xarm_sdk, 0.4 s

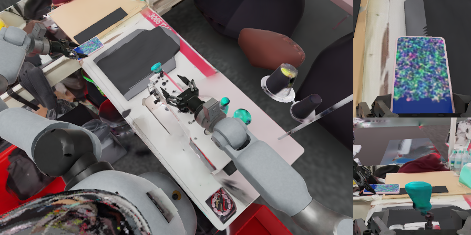R 355 303 394, 4 96 -26, 100 -4 0, 76. L 213 822 183, 68 -3 -73, -4 -100 0, 75. Camera 118 -10 1069, 23 27 -94, 76 -65 0
right.set_servo_cartesian([354.6, 302.9, 394.3, 178.9, -74.9, 89.0])
right.set_gripper_position(637)
left.set_servo_cartesian([213.1, 821.7, 182.6, 179.9, -42.9, -2.0])
left.set_gripper_position(627)

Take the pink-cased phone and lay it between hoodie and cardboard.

right.set_servo_cartesian([355.7, 302.3, 394.3, 178.4, -74.8, 89.4])
right.set_gripper_position(628)
left.set_servo_cartesian([215.9, 864.1, 161.0, 179.9, -42.7, 5.8])
left.set_gripper_position(463)
